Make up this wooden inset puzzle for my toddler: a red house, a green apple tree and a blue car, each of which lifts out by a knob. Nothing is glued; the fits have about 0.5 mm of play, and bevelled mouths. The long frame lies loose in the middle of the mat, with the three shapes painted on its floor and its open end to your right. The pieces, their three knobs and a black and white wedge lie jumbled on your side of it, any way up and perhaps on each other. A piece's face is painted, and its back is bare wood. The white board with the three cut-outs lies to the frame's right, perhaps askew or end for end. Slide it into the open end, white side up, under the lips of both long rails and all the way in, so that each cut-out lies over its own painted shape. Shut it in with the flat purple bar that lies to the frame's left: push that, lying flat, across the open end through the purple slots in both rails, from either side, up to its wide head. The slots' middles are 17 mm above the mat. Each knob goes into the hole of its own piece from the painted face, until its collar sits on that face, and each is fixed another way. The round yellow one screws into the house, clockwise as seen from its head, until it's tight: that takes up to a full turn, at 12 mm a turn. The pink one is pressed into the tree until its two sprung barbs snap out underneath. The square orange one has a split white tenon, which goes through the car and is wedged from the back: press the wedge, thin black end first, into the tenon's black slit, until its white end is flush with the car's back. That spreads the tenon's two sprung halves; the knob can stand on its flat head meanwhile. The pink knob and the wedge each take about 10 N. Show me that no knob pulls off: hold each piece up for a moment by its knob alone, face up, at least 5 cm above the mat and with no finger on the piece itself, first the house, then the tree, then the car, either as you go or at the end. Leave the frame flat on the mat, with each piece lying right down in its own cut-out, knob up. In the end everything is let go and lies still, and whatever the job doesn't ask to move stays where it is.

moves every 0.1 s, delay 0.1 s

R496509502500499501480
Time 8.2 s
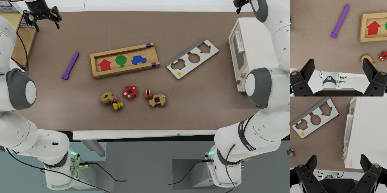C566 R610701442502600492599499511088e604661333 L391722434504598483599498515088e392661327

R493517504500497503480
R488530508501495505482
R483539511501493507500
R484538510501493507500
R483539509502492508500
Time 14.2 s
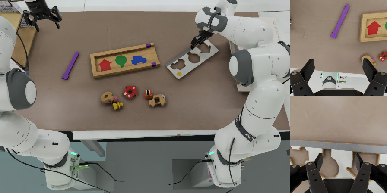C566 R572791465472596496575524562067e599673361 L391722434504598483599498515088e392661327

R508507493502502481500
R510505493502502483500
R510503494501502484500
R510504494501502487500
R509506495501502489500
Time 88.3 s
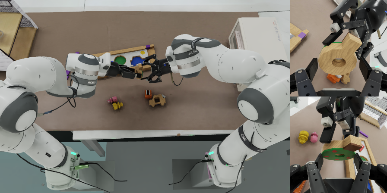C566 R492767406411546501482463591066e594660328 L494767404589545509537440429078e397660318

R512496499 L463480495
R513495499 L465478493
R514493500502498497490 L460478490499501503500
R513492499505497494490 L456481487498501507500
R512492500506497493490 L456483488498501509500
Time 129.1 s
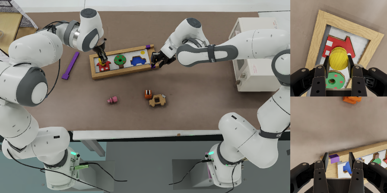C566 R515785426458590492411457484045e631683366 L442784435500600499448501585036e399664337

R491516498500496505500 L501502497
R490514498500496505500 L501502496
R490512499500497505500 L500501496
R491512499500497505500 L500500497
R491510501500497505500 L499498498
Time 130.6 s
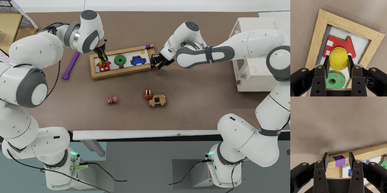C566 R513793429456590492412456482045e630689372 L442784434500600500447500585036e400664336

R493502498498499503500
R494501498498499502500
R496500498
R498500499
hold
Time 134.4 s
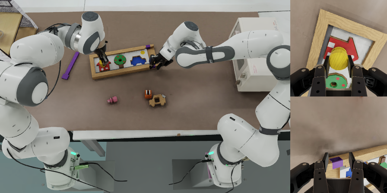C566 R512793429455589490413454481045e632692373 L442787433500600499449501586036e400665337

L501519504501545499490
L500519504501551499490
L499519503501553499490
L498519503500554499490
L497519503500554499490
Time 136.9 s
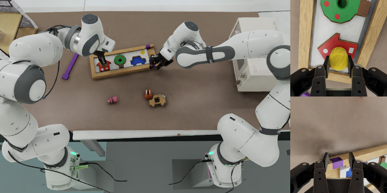C566 R512793429455589490413454481045e632692373 L441790434498600500535500406036e398665339

L503509502500555498490
L503509502499554498490
L503509502500554499490
L503509502500554499490
L503508502499554499490
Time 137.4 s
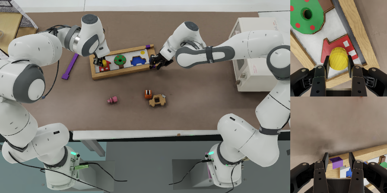C566 R512793429455589490413454481045e632692373 L441790434498600500460500408036e397665340

L503508501499554499490
L503508501499555498490
L503508501499555498490
L503508501499554499490
L503508501499554499490
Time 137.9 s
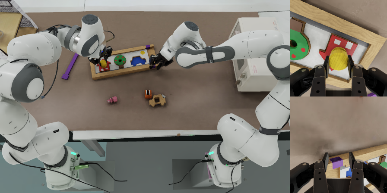C566 R512793429455589490413454481045e632692373 L441790434499600501414499449036e396666341

L503507501499554499490
L502507501498539499490
L502508501498523499490
L501508501498511499490
L501508501498507498490
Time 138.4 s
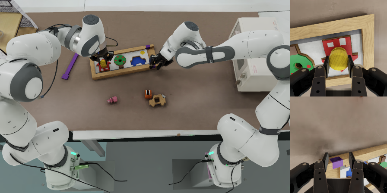C566 R512793429455589490413454481045e632692373 L442790434498600502400498497036e395666341

L501508501498505498490
L501508501498504498490
L501508501498503498490
L501508501498502498490
L501508501498502498490
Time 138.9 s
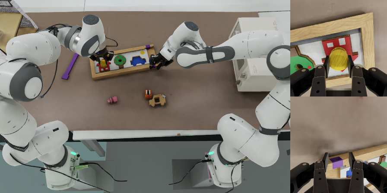C566 R512793429455589490413454481045e632692373 L442790434499600502400499499036e395666341

L501504500498501499523
L500501498498500499523
L500497498498500499523
L501492500499500498516
L503485502
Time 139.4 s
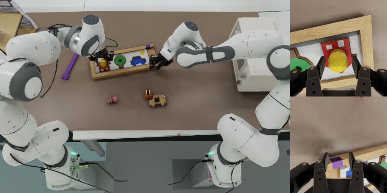C566 R512793429455589490413454481045e632692373 L441791433498600500400498499056e395666341

L503479502
L503480502500479498500
L501483502501459499500
L501486501501443500500
L501489500502436500500
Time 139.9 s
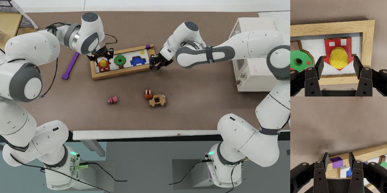C566 R512793429455589490413454481045e632692373 L442788434499600499403499477059e395666341

L502489500502433499500
L503489500502432499500
L503489501502432499500
L502489501502432500500
L503489501502432500500
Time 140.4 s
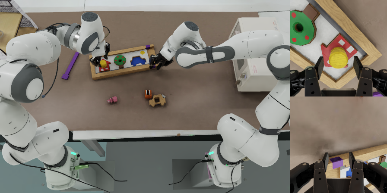C566 R512793429455589490413454481045e632692373 L441788434499600498460497408059e396665340

L503489502503431499500
L504488502503431499500
L504488502503431499500
L504488502503431499500
L504488503503431499500
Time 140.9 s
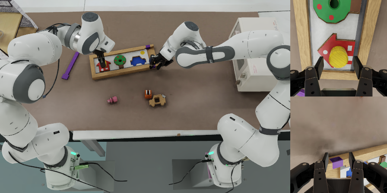C566 R512793429455589490413454481045e632692373 L441788433498600497537498407059e397665340

L505492503503452498500
L505495503503472498500
L505498503503486498500
L505501502503492498500
L505502502503494498500
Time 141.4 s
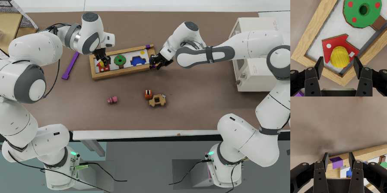C566 R512793429455589490413454481045e632692373 L441788434498600497575500433059e398665340

L505505502503495498500
L505507502502496498500
L505506502502497498500
L505505503502497498500
L505503503502497498500
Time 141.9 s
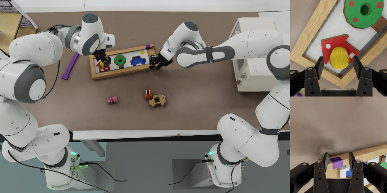C566 R512793429455589490413454481045e632692373 L441790433499600498576499435059e398665340

L505502504502497498500
L505501504503497499500
L505501504503497499500
L504501502502498499500
L502501501
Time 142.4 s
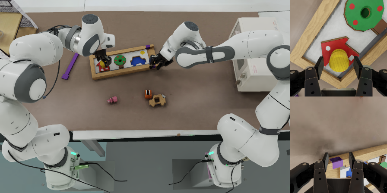C566 R512793429455589490413454481045e632692373 L442790434500600499577500436059e398666340

hold
hold
L499499500500500500460
L500499500500500500460
L500499500500500500460
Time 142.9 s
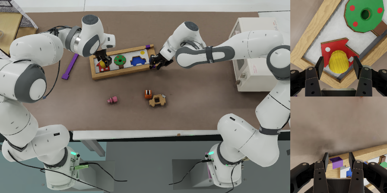C566 R512793429455589490413454481045e632692373 L442791434500600500577500437050e398666340

L500499500500500500460
L500499499500500500465
L500499499500500500465
L500499499500500500465
hold
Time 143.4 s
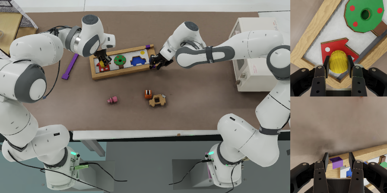C566 R512793429455589490413454481045e632692373 L442791434500600500577500436036e398666340

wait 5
L500503499
L500506499
L500506499
L500507499500507500490
L500507499500514500490
L500507499500521500490
L500500500500500500490
L500500500500500500490
hold
hold
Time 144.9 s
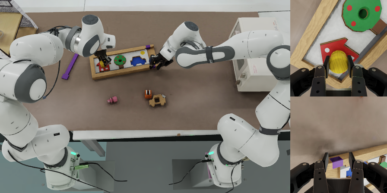C566 R512793429455589490413454481045e632692373 L442791434500600500574500433036e398666340

hold
L500503499
L500505499
L500505499500505500490
L500505499500510500490
L500505499500515500490
L499505499499519500490
L500500500500500500490
L500500500500500500490
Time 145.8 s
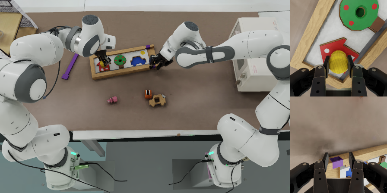C566 R512793429455589490413454481045e632692373 L442791434500600500569500428036e398666340

hold
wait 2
R501493498 L500493500
R501485497 L500486500
R505471492499503499500 L500475500
R510460488498505498500 L500464500
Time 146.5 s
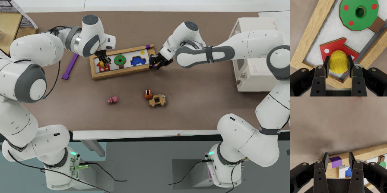C566 R511792429454588490414453482045e632691372 L443790434500600500570500429036e398665340

R522464484494512495500 L499457500
R532474482491517491500 L499453499
R537484481489522490500 L499458498
R538489481489524489500 L499464497
R538490480489525489500 L499473497
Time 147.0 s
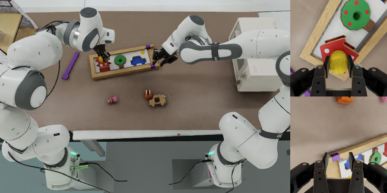C566 R517780427456589491410456500045e634683363 L443779435500600501571501430036e400663334

R538490480489525489500e505476462 L499479498499503499490
R538489481489526489500e505478462 L500486498498503499490
R537489482490526490500 L499489498498502499490
R537488482490526491500 L499491498
R537488482490526491500 L500491499
